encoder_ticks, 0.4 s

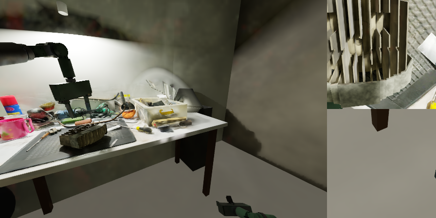R joints 108 -78 -86 -81 14 53 -5, 685 -410 -473, 74 -2 -67, -2 -100 1, 86. L joints -55 68 58 -44 35 -100 100, 674 421 154, 14 -3 -99, 96 -25 15, 86. Torso joints 272. Base. Camera 118 -1 301, 97 0 -23, 0 -100 0
3281,1158,1064,1123,2203,2651,1988,86,1426,2817,2713,1546,2450,912,3191,86,272,0,0,2048

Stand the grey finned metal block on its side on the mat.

3281,1158,1064,1123,2203,2651,1988,86,1549,2900,2666,1732,2476,779,3217,86,272,0,0,2047
